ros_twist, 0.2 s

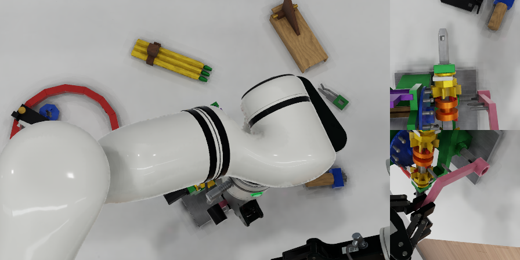R 182 -62 130, -7 86 -50, -46 -47 -75, 30. L 283 4 136, -4 9 -99, -90 -44 0, 8. Camera 165 64 935, 27 -3 -96, -11 -99 0

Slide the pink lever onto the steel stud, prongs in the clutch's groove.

right_twist: {linear: {x: 0.000, y: 0.000, z: 0.000}, angular: {x: 0.00, y: 0.00, z: 0.00}}
right_gripper: {position: 0.030}
left_twist: {linear: {x: 0.005, y: 0.003, z: -0.002}, angular: {x: 0.00, y: 0.00, z: 0.00}}
left_gripper: {position: 0.000}
